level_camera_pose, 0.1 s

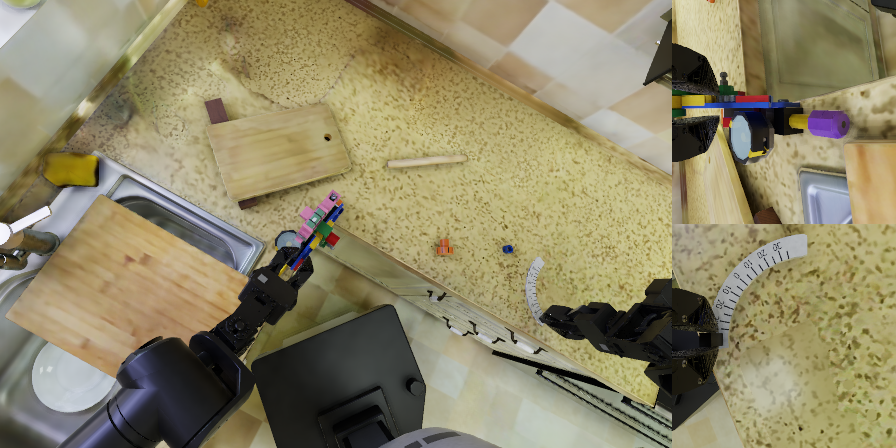R 602 740 -65, -1 100 2, 61 3 -79, 14. L 28 694 71, 42 71 57, -80 -1 61, 19. Camera 799, 14 97 19, 99 -14 0
R651685234499600502561503421014 L507674268542571557420499561019

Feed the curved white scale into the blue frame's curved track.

R650681235497600504562505422000 L508675269542571556420499560019
